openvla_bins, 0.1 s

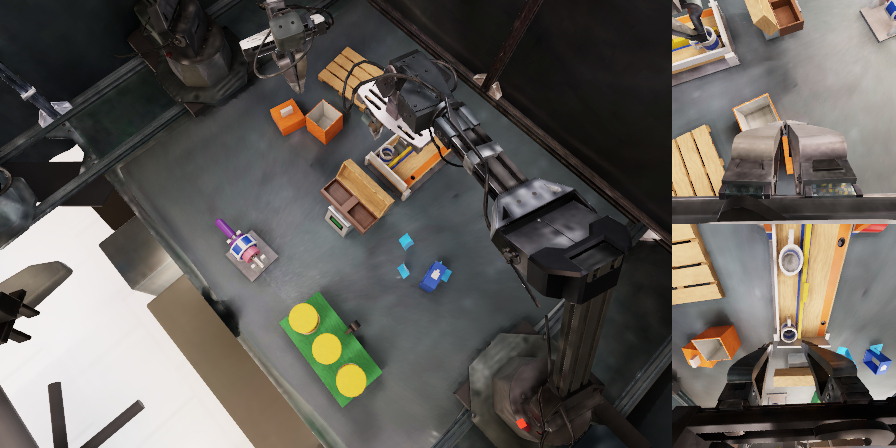R 101 -158 778, 1 28 96, 67 71 -21, 41. L -70 -260 763, 22 75 63, -92 37 -11, 0. Camera 793, -1 -29 -96

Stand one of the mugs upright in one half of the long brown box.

128 130 134 128 128 128 150 128 128 128 128 128 128 0
